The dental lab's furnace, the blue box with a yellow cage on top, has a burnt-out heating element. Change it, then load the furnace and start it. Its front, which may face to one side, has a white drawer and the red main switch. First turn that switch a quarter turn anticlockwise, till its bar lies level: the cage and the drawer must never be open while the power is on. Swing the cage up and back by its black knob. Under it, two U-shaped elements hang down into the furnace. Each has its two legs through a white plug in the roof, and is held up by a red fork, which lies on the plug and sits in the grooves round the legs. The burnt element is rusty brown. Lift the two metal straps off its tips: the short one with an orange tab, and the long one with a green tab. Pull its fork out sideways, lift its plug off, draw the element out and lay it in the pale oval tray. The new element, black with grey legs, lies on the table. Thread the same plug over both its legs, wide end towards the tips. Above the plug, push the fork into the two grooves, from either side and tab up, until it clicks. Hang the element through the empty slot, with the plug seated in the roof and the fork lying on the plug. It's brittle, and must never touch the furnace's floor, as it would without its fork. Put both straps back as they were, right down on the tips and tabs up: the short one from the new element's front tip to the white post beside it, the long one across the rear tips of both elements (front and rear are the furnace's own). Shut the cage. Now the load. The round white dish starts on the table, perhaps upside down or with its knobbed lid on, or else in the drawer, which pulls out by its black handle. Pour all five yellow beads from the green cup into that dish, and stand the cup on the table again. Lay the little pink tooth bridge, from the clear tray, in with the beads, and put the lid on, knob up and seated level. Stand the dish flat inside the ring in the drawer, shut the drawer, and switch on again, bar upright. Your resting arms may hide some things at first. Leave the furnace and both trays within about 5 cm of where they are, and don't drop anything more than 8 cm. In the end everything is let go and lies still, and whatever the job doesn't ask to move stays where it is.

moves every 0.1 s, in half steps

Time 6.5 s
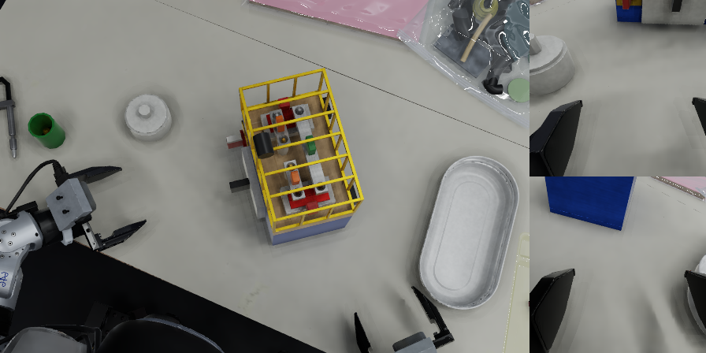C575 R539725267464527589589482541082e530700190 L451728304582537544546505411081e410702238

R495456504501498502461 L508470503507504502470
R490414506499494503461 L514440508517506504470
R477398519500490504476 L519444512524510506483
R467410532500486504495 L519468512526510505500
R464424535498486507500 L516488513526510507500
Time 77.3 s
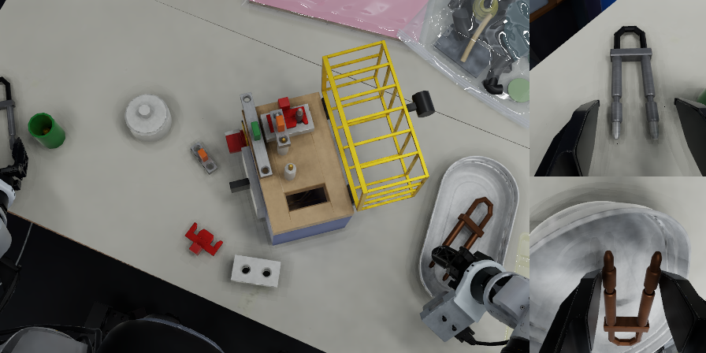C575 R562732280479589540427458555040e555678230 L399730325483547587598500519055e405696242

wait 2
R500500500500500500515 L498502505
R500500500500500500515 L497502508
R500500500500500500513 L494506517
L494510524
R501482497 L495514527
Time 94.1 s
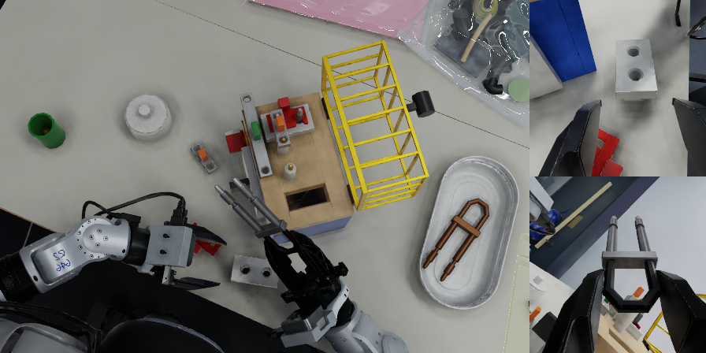C575 R502696283443450565573433512037e539705218 L485726279587547488486501401052e407695259

R496508495 L502500495
R496508495
R496508495
R496506495
R496504495
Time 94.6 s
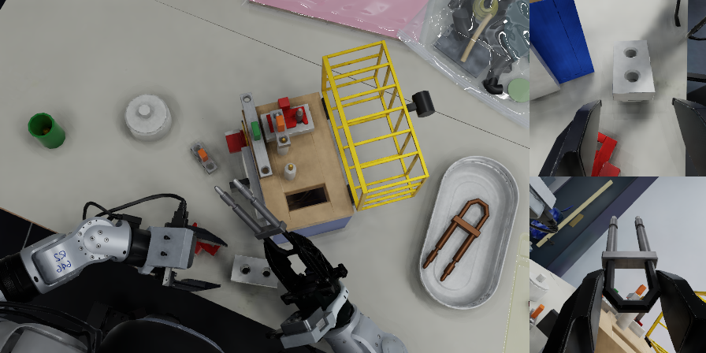C575 R502697283443451566573433513037e539705218 L485726278587547487485501401052e407695259

R497502497
hold
hold
hold
L506508500
L515514501
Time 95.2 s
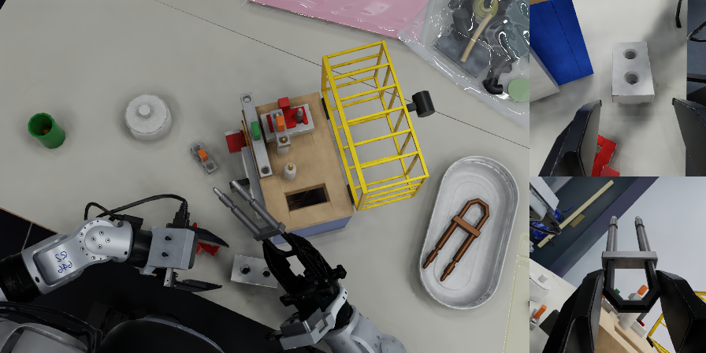C575 R502697282443451566573433514037e539705217 L485726278588547487485501401052e407695259

L519518499
L515518501
L513516499
L513514499
L512512498
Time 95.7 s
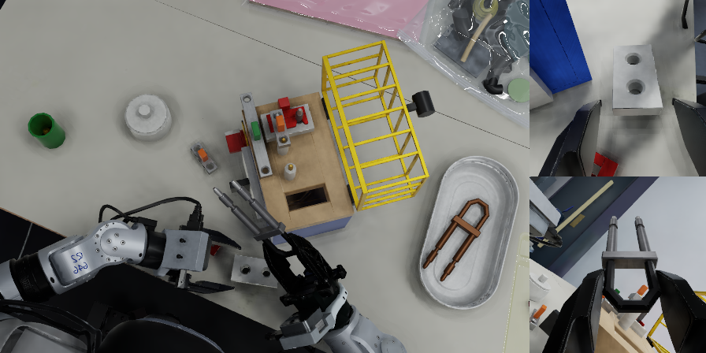C575 R502697282443451566573433514037e539705217 L490729278588546487485501401052e410699260

L512512498
L512512498
L506508500
L503506501
hold
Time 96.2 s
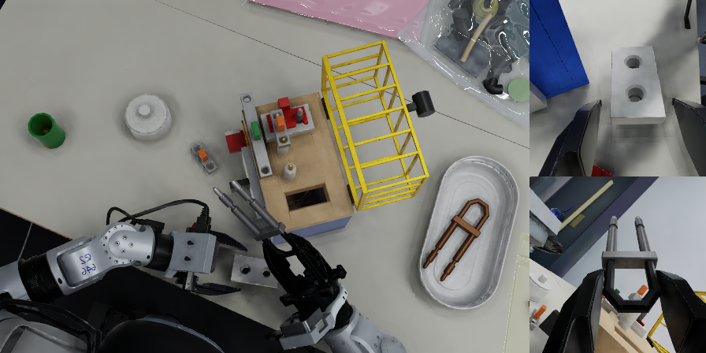C575 R502697282443451566573433514037e539705217 L492730277587547487485501401052e412700261

hold
hold
hold
L498500501500500500460
L500500500502500499460
L500500500502500499461
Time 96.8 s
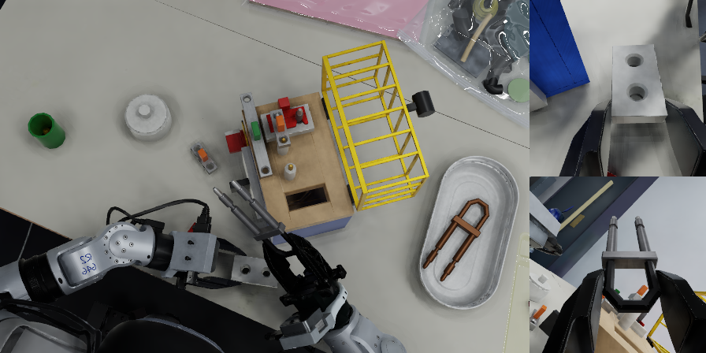C575 R502697282443451566573433514037e539705217 L492730277587547487485501401035e412700261

L500500500500500500465
L499500498499500498465
L499500498499500498465
hold
hold
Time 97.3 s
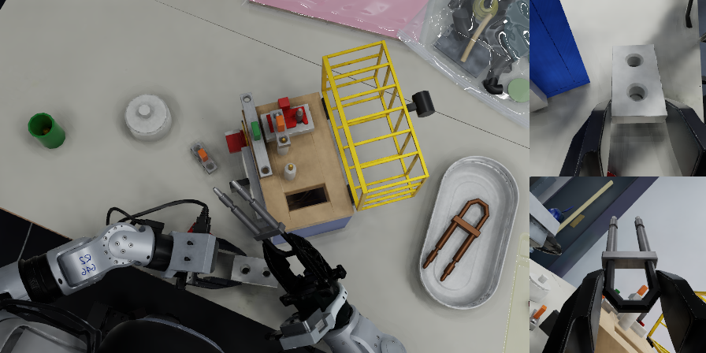C575 R502697282443451566573433514037e539705217 L492730277588546487485502401035e412700260

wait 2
L497476499
L494450500
L471420496492502486490
L450406493486502475490
L446396499480502465490
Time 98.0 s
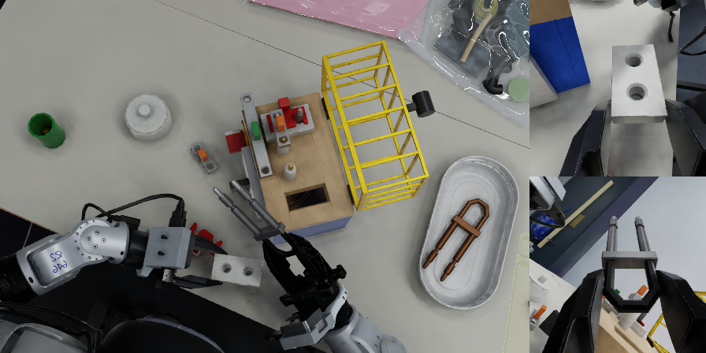C575 R502697282443451566573433514037e539705217 L484720277590541485485496401035e406693258

L459386509478504459490
L467388519476504460490
L469398527475502462490
L474402532473500463490
L475406535469498465490
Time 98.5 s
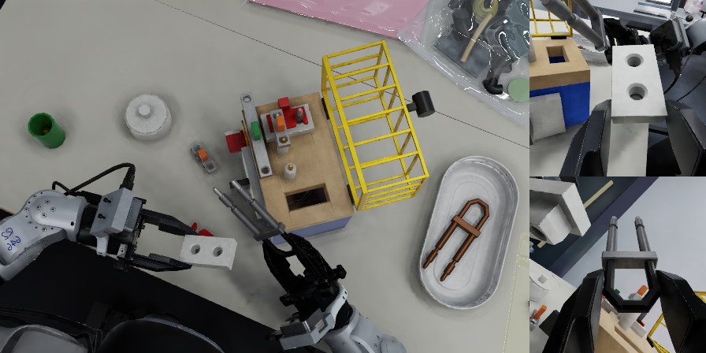C575 R502697282443451566573433514037e539705217 L477698280597511478480481404035e402687256

L475412542468498467490
L477414547468498467490
L481420557469496469490
L484426564467494470490
L492446563469494475490
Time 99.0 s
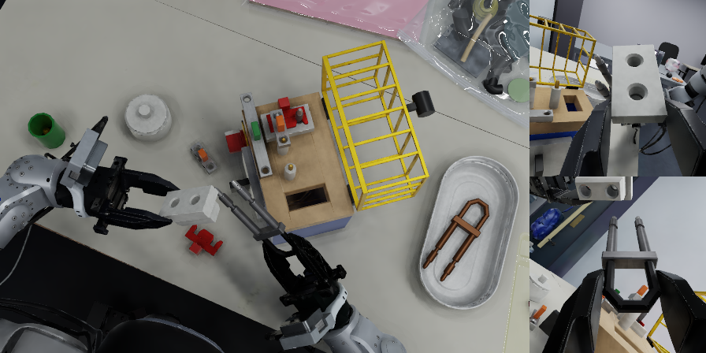C575 R502697282443451566573433514037e539705217 L474682291597484480476465409035e403686261

L499468554473494480490
L502480544480496486490
L503486535485496489490
L501486530488496492490
L499490520493496494490
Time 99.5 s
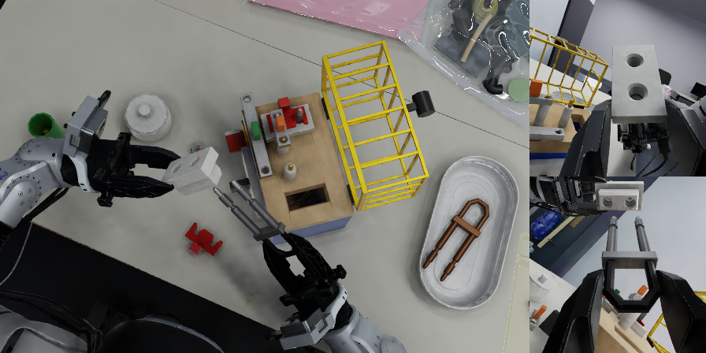C575 R502697282443451566573433514037e539705217 L474679299595474485474456414035e406688266

L502494512496496495490
L509498507496498495490
L513498506
L513498506499498496490
L510502505
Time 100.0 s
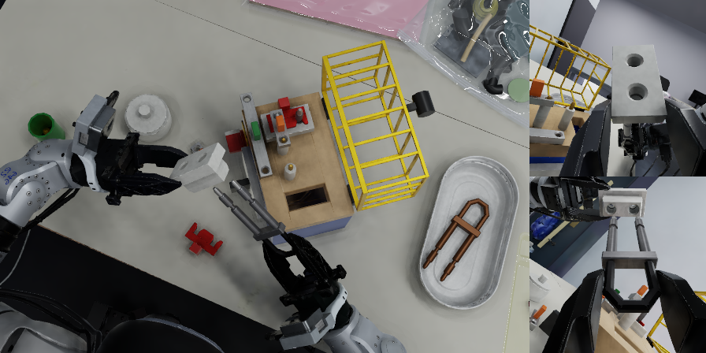C575 R502697282443451566573433514037e539705217 L477680300595471487474453416035e408690267

L508500503
L503494503
L501492502
L499490503
L499490503
L500492504
L499492503
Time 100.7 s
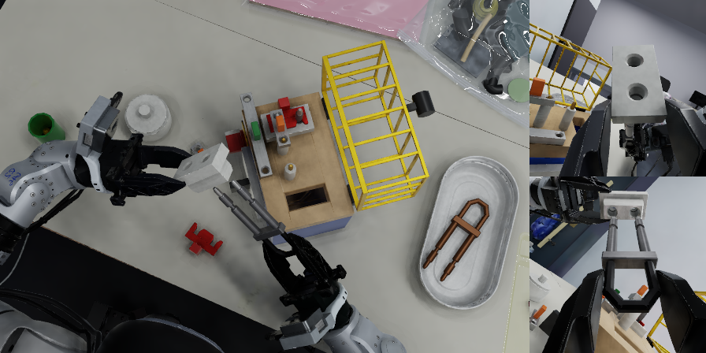C575 R502697282443451566573433514037e539705217 L478680300595471487474453415035e408691267

L499494503
hold
hold
hold
L508504499497502497490
L516510496495504493490
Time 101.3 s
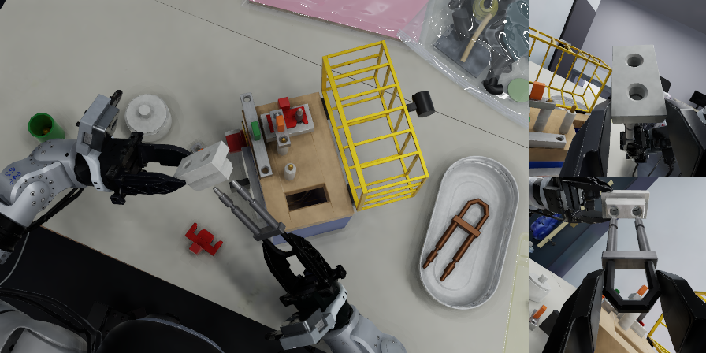C575 R502697282443451566573433514037e539705217 L478680300594469487473454415035e409692267

L520516490494504496490
L520524486
L521522481
L522524479
L529530474
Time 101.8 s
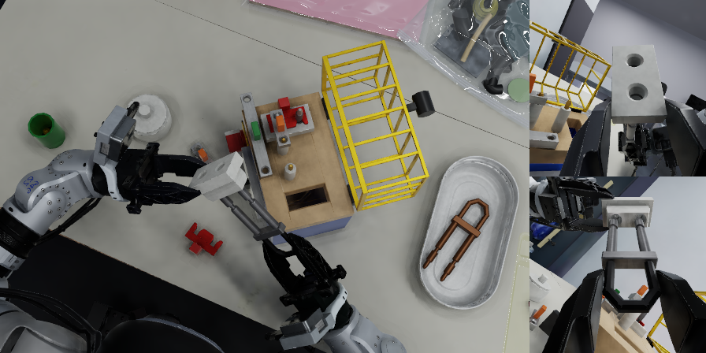C575 R502697282443451566573433514037e539705217 L482683298594468487472453416035e411695267

L534536470
L527526475
L523524476
L525524476
L527524475
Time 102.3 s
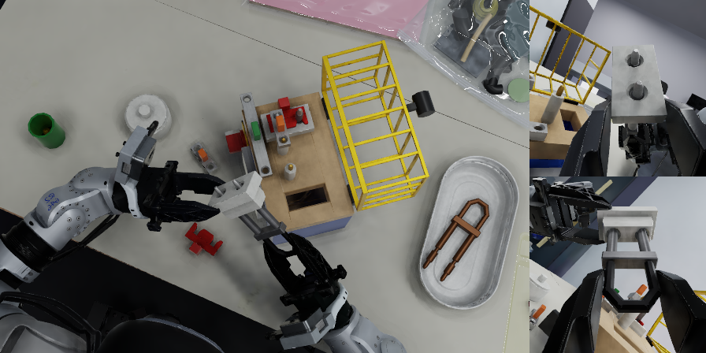C575 R502697282443451566573434513037e539705217 L487688294594468487472453416035e413699265

L518518480
L515514484
L515514484
L517514483
L515514484
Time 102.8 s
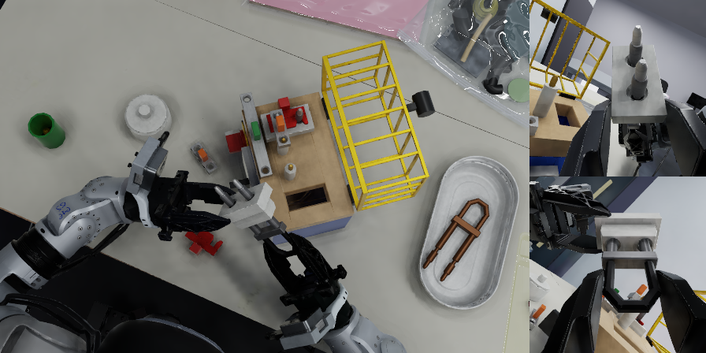C575 R502697282443451566573434513037e539705217 L490691291594468487472453416035e415702264

L515514484
L515514484
L513512484
L510508488
L507504491
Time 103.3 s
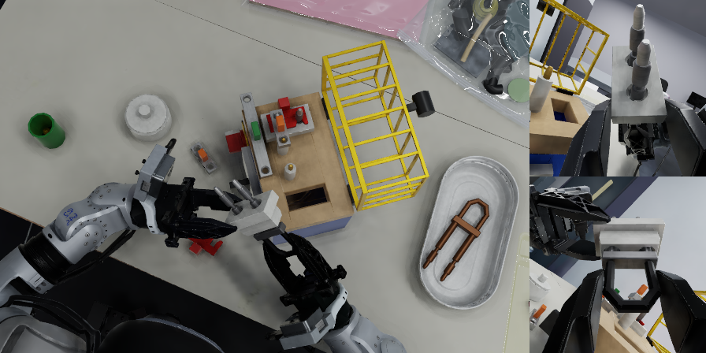C575 R502697282443451566573433514037e539705217 L492693289594468487472453416035e416703263

L505502492
L505502492
L505502492
L504502494
L500500496
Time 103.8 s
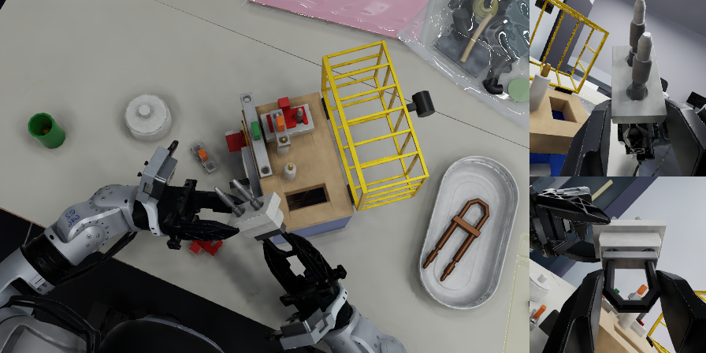C575 R502697282443451566573433514037e539705217 L492694289594468486472453416035e416703263

hold
hold
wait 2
L500498500499500498516
L500498500499500498516
L500500500500500500513
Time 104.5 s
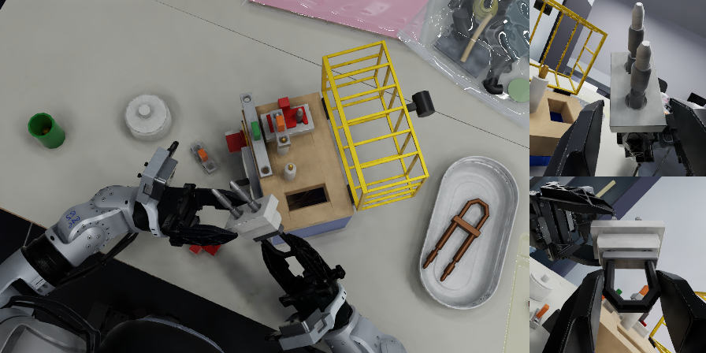C575 R501697282442452566573433515037e539705217 L493693289594468487472453416048e416703262

R504496500
R504496500
hold
hold
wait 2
L475510503
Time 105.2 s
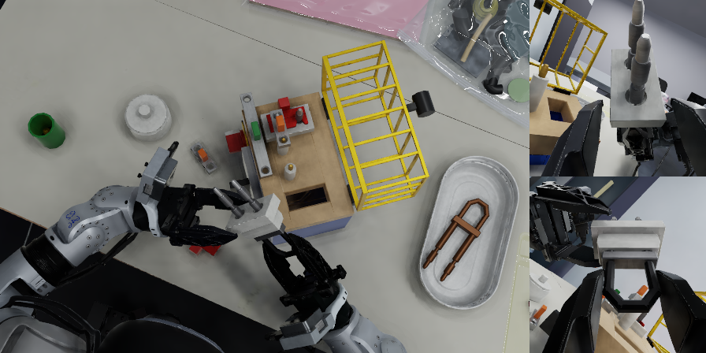C575 R502697282443451566573433514037e539705217 L492694288594468486471453417050e415703262

L449520507501498502500
L449532507504486511500
L462534502509476518500
L476534494514472525500
L483534494517470528500
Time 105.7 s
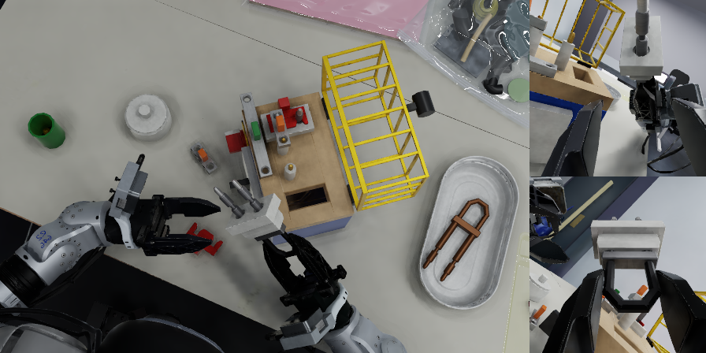C575 R502697282443451566573433514037e539705217 L483702288598481498489452413050e409700254

L485534493517470528500
L485534493517470528500
L483534494517470528500
L483536494518470530500
L483536494518472530500
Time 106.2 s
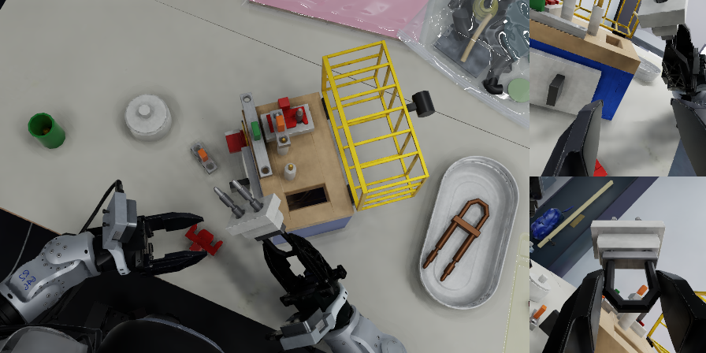C575 R502697282443451566573433514037e539705217 L479711286598503520519461410050e405696244

L483536494515472528500
L483536494515470528500
L484536491515470528500
L483536489515472528500
L482538487513472529500
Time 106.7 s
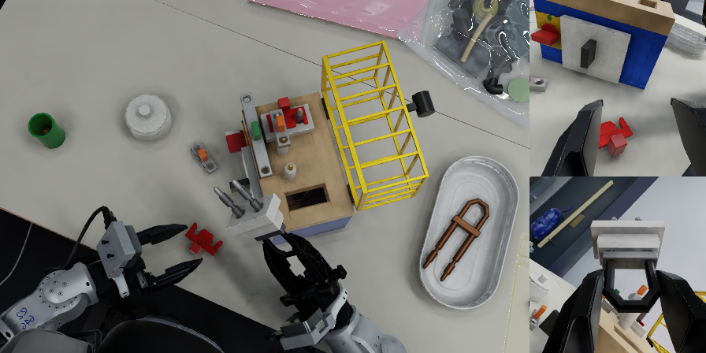C575 R502697282443451566573433514037e539705217 L474720285588521542546478414050e404694235

L484536487513474527500
L487530488511478524500
L491526486507482519500
L496518489504490511500
L496516489504492509500
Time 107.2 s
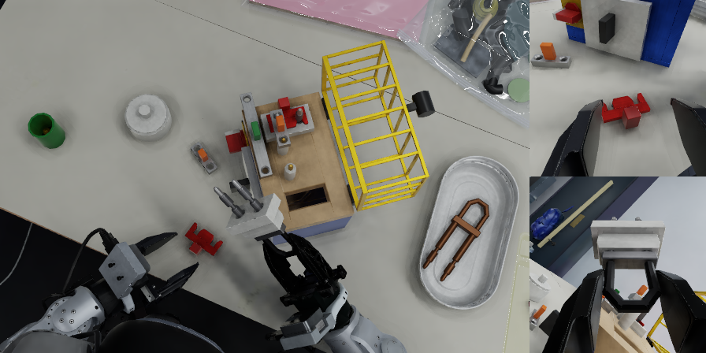C575 R502697282443451566573433514037e539705217 L472725285578529556560491421050e406693229

L496516489502490510500
L493518488502488510500
L494520485502490512500
L495518487502490512500
L495516487501492508500
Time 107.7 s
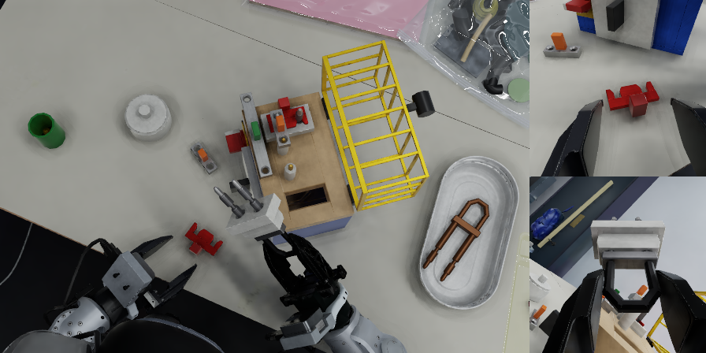C575 R502697282443451566573433514037e539705217 L470728284570533563567500426050e407694226

L498512488498496505500
L500506489
L502504489
L502504489
L503502490
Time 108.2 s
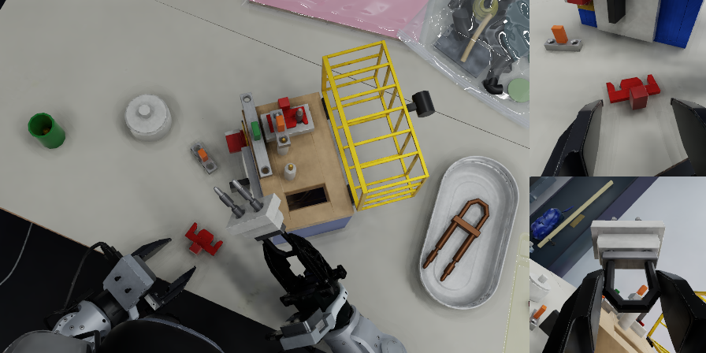C575 R502697282443451566573433514037e539705217 L470729284569534564568501426050e408694225

L502500493
L502498495
hold
hold
hold
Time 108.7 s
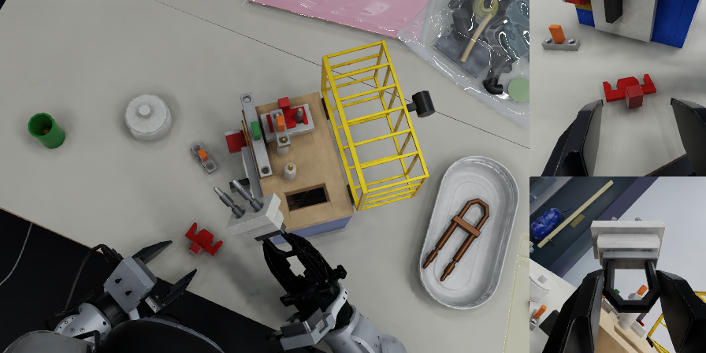C575 R502697282443451566573433514037e539705217 L470729283569534563568500426050e408694225

hold
L504512505500498500481
L510522509500498500482
L507522508500500500490
L508518505
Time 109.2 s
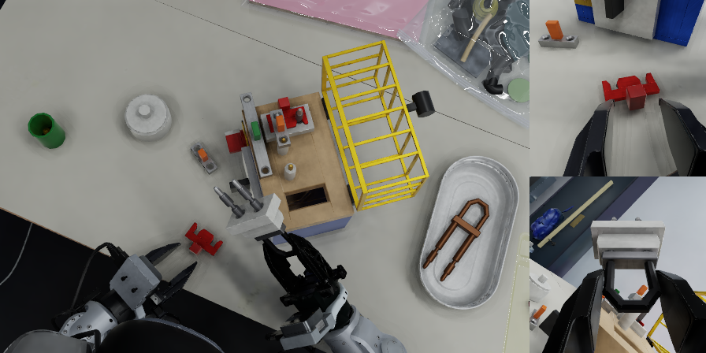C575 R502697282443451566573433514037e539705217 L471731284569534564568500427032e409696226

L510514509
L512514510
L507514506
L506512504
L509510507
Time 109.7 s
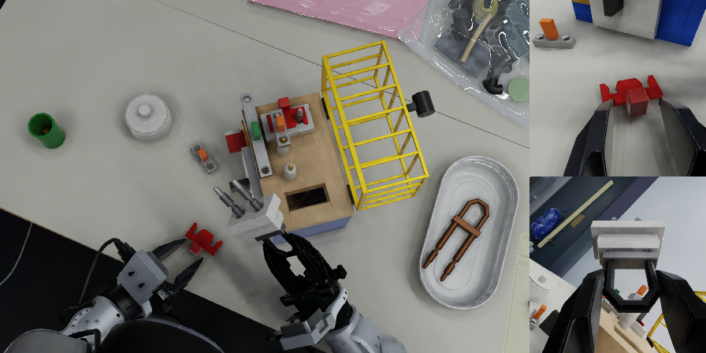C575 R502697282443451566573433514037e539705217 L473733286569533564568500427032e411699227

L511510511
L511510511
L507508506
L503506501
hold
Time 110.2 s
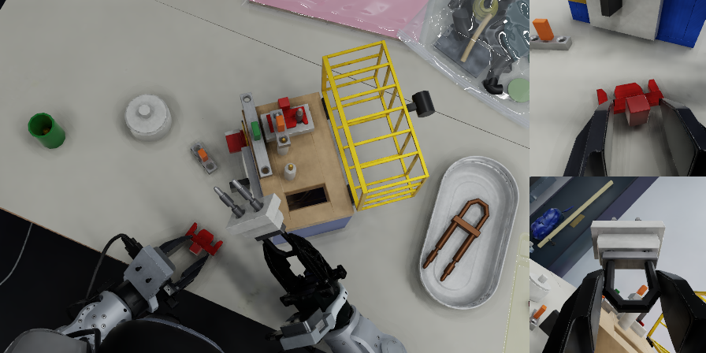C575 R502697282443451566573433514037e539705217 L475734287569534564568500426032e412701229

hold
hold
R506500498509510490490 L501502502501498502467
R513502495517520478490 L501502502501498502467
R518500495523526470490 L500500500500500500482
R518498495525526469490 L500500500500500500486
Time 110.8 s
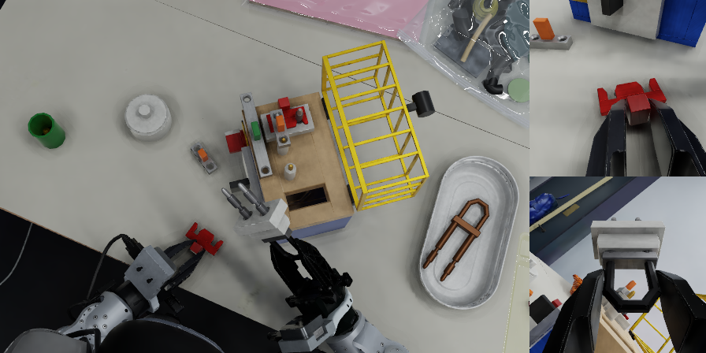C575 R504698281444452568567426503037e538705214 L475734287569534564568500427015e412701229

R518496497526528468490 L500500500500500500486
R518498497526528468490 L498500501500500500486
R518498497526528468490 L502474499497502497490
R518498497526528468490 L504448499495504493490
R520498497526530468490 L515434499488508481490
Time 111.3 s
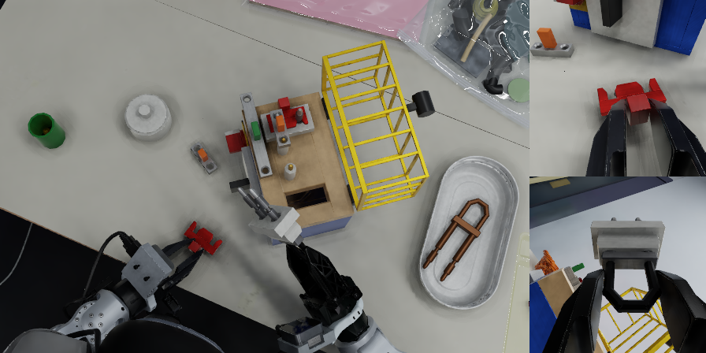C575 R508698280448452570544414474037e537706210 L475729287570534562567498426015e411700229

R520498497526530468490 L521436498484512470490
R520500497526530467490 L525444499479516463490
R520498497526528467490 L525444499479516461490
R520498497525528469490 L525446499479516461490
R520498497525530469490 L523446498479518463490
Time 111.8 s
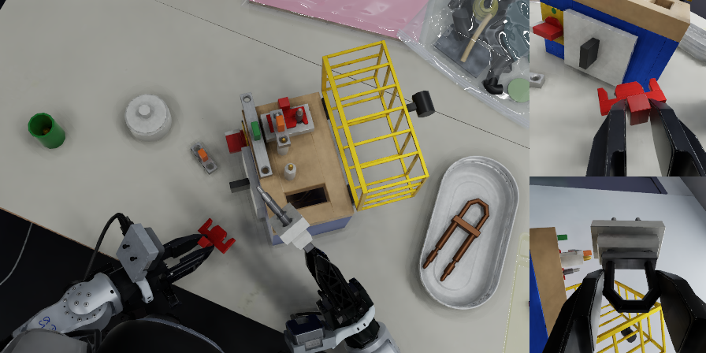C575 R512698279451451572519413454037e535706206 L480719286583524550556473421015e409699232

R514498497517520478490 L523446498479518463490
R506498500510510488490 L523446498477518462490
R502498499505502496490 L523446500477516462490
L523448500479516461490
L521450498478516464490
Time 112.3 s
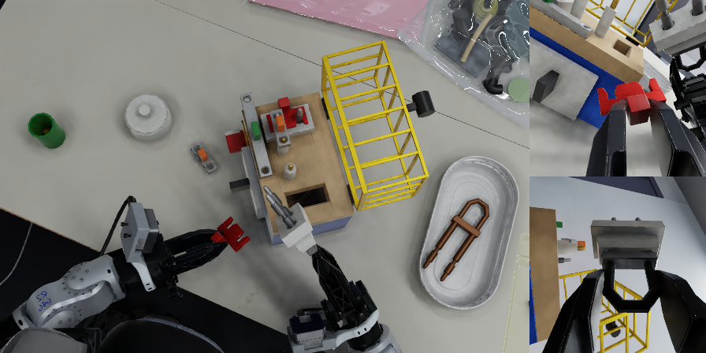C575 R514698279452450572508416447037e534706205 L486707285594504534531446422015e409701239

L519450499478516464490
L520448501477518462490
L520450501477516462490
L520454501480514465490
L517460500482514469490
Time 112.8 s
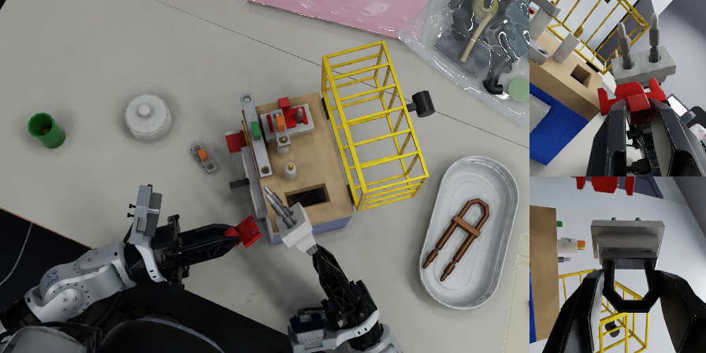C575 R514698279452450572507416447037e534706205 L491697285596483523505429430015e412704244

L513466501484512476490
L508478503490506485490
L508484505494504490490
L510486509497502493490
L512486510498502494490
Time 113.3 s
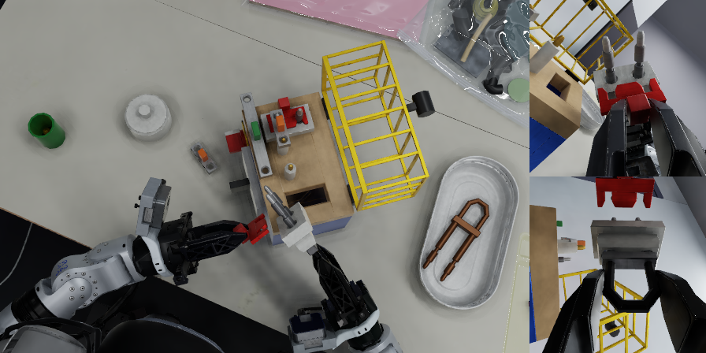C575 R514698279452450572507416447037e534706205 L494693285595476520494425434015e414706247

L512488510
L512488510498500494490
L511488511498500494490
L508492510
L503494507
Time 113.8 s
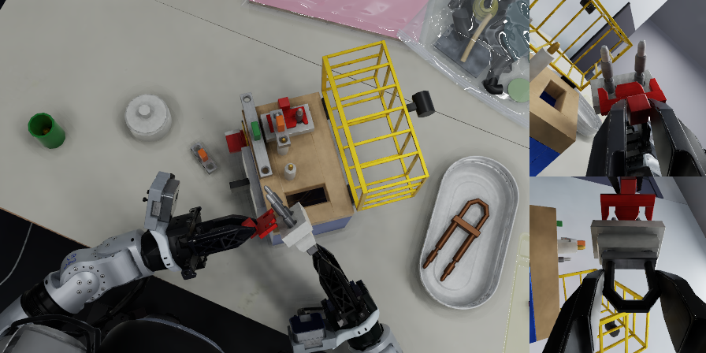C575 R514698279452450572507416447037e534706205 L496692287595474519492424435015e417708249

L500494504
L500494504
L500494504
L500494504
L500494504
L499496503
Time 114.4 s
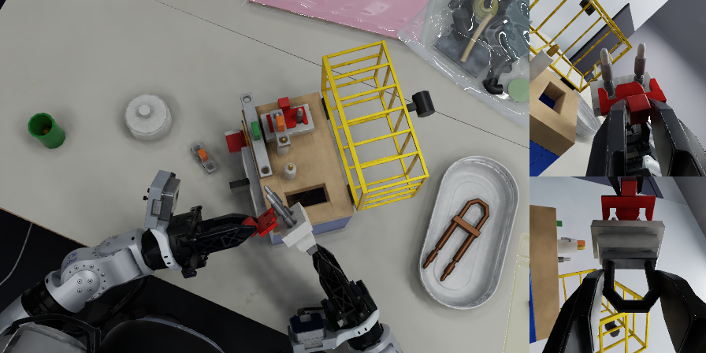C575 R514698279452450572507416447037e534706205 L496691287594473519492424435015e417708249

hold
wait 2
L505500502499502503490
L510500503500504504490
L513498506
L514500508
